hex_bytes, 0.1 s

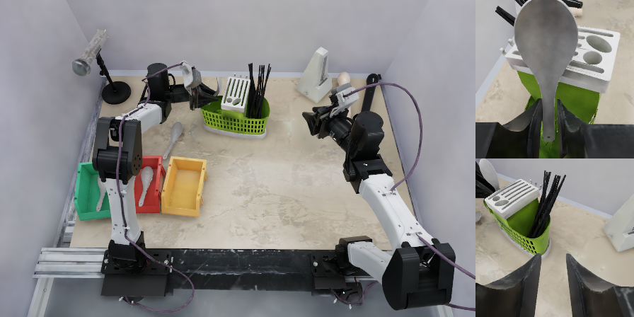R 208 696 518, -50 10 86, 87 1 50, 30. L -74 806 666, 97 10 23, 22 14 -97, 14. Camera 975, 0 88 47, 100 0 0

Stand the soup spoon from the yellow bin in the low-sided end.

7FC7FF7FF800800800A517FA804802800800800FFF
